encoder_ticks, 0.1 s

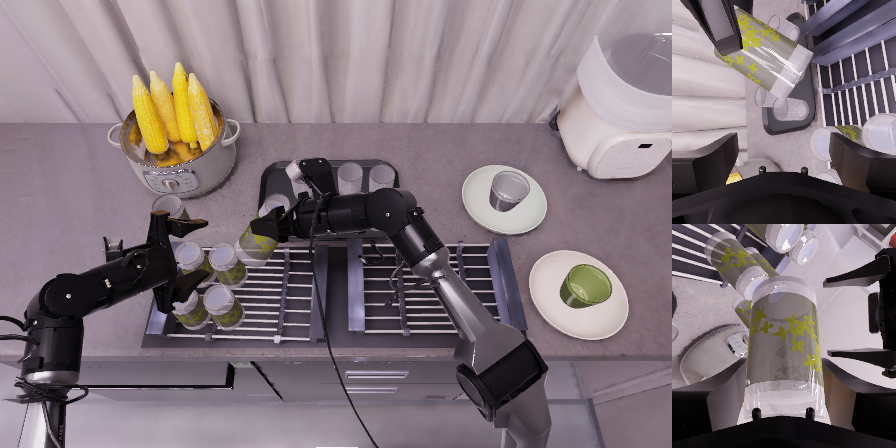R joints 32 114 -120 49 59 -8, 371 104 261, 19 86 -48, -60 49 64, 57. L joints 9 72 -71 -43 59 -51, 332 222 242, 63 -50 -59, -64 9 -77, 85. Camera 10 -11 859, 51 1 -86, -1 -100 -1
2413,3346,678,2601,2720,1953,57,2151,2866,1243,1558,2719,1466,85

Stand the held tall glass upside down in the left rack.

2443,3358,630,2504,2709,1943,41,2145,2916,1214,1646,2722,1563,85
